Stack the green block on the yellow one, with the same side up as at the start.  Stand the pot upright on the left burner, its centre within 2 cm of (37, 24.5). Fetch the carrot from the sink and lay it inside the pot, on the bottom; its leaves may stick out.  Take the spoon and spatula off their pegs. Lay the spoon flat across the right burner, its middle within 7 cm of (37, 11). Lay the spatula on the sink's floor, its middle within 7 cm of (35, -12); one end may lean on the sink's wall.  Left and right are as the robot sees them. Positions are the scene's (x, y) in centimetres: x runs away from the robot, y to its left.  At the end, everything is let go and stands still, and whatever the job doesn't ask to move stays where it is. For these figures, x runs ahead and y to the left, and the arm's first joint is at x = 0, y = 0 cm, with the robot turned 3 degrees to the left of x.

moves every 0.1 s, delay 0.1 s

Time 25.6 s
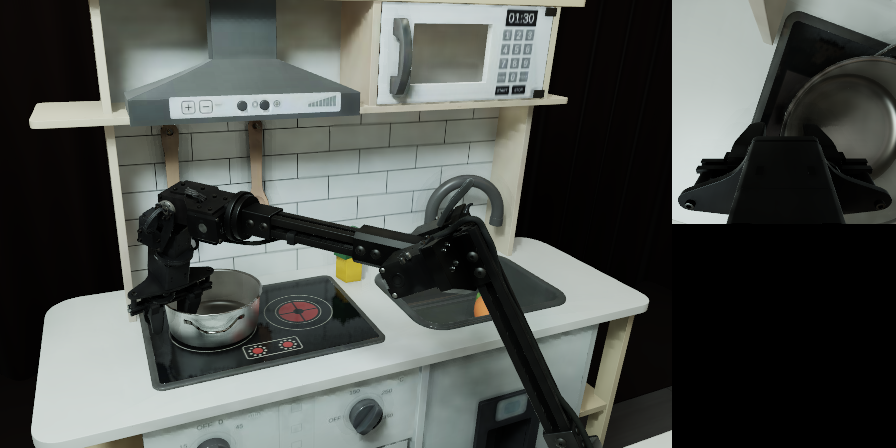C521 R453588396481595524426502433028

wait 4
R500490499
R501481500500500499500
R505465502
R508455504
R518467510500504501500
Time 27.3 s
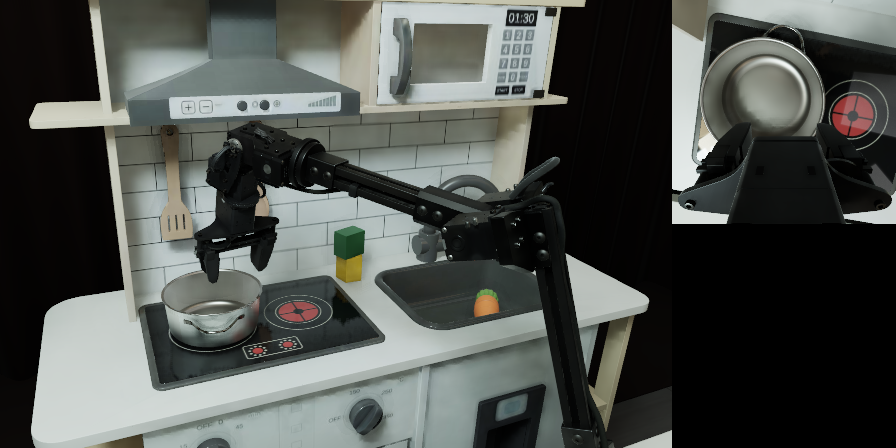C521 R475575405486596526415502447050

R538502517500511501500
R538502517500511501500
R539503516500510501500
R538503515500510501500
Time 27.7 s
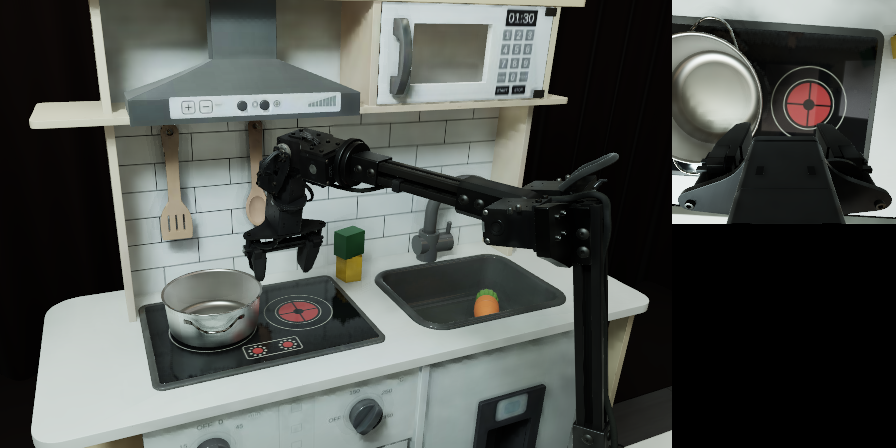C521 R488577410489596526409501458050

R538503516500510501500
R538503516500510500500
R538504516500510500500
R538504516500510500500
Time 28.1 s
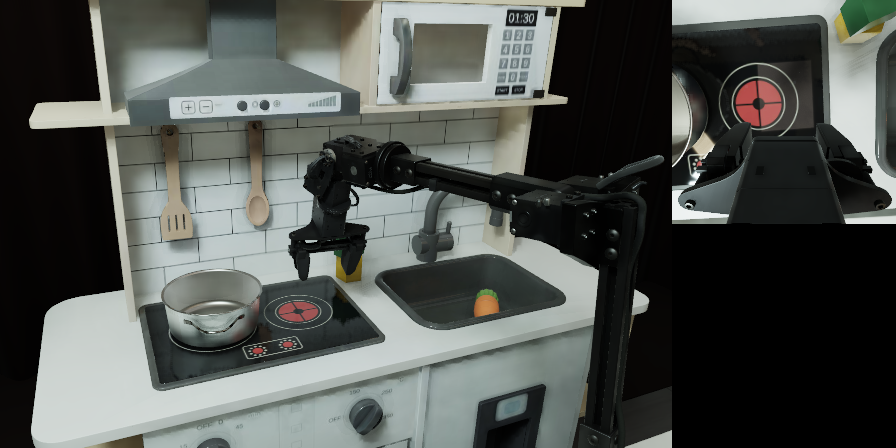C521 R502579415492596527405500470050

R539504516500510500500
R539504516500510500500
R539504515500510500500
R540505515500510500500
